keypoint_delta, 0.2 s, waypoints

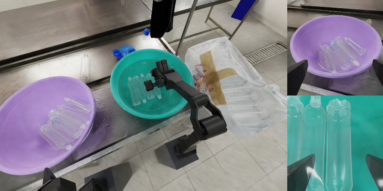R 82 624 430, -18 85 50, 94 0 35, 69. L -276 342 -62, -57 44 69, 77 1 63, 86. Camera 716, 0 88 48, 100 0 0

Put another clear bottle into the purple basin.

R500502500496500498504500501 L500500500500500500500499500
